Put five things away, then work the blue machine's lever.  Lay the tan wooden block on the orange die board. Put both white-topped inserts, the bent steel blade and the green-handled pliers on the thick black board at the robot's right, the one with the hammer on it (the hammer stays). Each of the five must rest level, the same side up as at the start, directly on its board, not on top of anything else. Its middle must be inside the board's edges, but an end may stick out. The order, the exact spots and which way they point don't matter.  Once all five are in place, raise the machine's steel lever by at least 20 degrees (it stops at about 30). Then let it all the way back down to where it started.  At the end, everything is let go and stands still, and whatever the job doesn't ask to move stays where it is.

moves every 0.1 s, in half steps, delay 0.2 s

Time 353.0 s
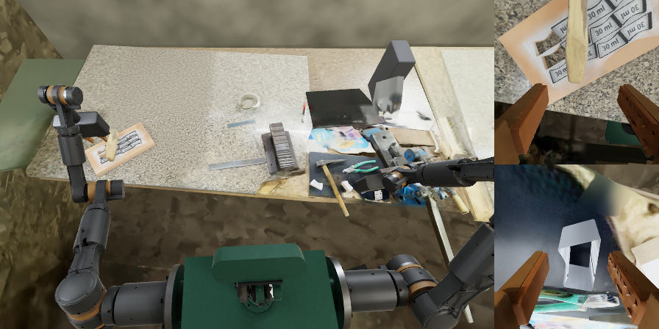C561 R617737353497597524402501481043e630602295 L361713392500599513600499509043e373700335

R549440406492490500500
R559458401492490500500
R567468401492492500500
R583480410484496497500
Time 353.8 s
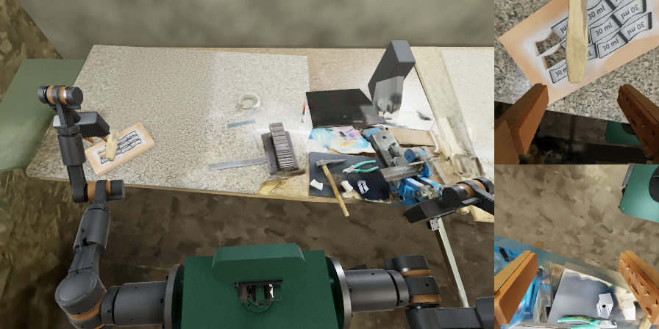C561 R647721316500600499404500473051e656608254 L361713392500599513600499509043e373700335

R598514465464506492500
R571512476474504495500
R547508486484502495500
R520504493492500498500
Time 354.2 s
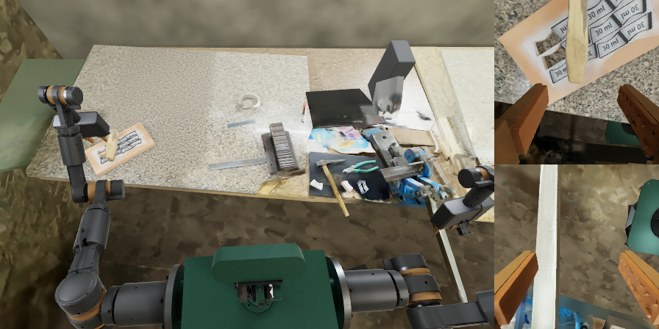C561 R666723309506597476403500476051e661611262 L361713392500599513600499509043e373700335

R504502498
hold
hold
R506522492
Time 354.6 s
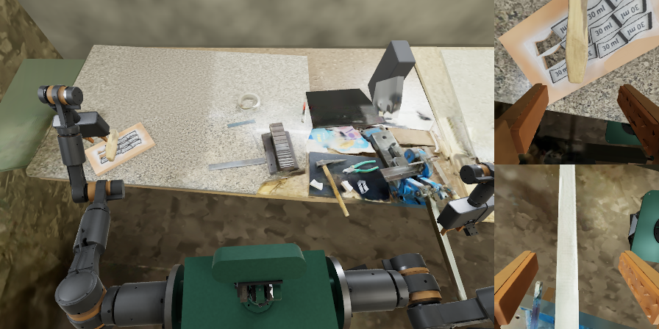C561 R670724308507595471403500477051e662612266 L361713392500599513600499509043e373700335

R515546487
R517566479500498502500
R517576477
R511562479
R505546482
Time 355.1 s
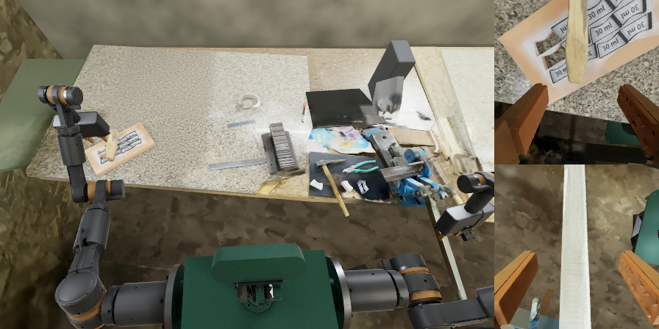C561 R674736305508596471403500475051e666616268 L361713392500599513600499509043e373700335

R503530488
R500520492
R500510496500500500462
R500502498500500500462e506506494
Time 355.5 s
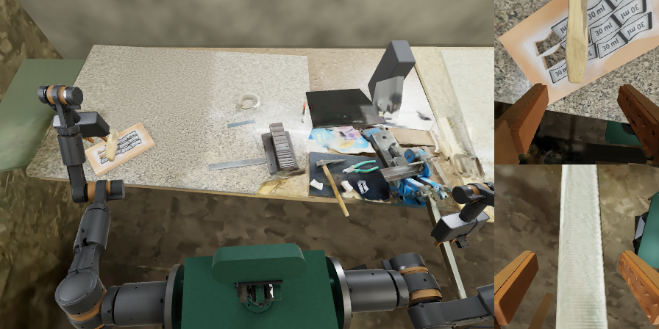C561 R675743302507595471403500475051e668619270 L361713392500599513600499509043e373700335

R500500500500500500471e506506494
R498500500500500500482
R498500500500500500491
R500500500500500500491
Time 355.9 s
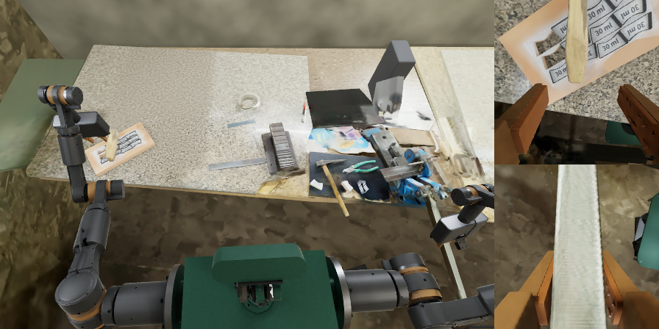C561 R675744301507595470403500475022e669619270 L361713392500599513600499509043e373700335

R500500500500500500491
R504484496490498498490
R506466490478496495490
R508452490470496493490
R512444491466494492490
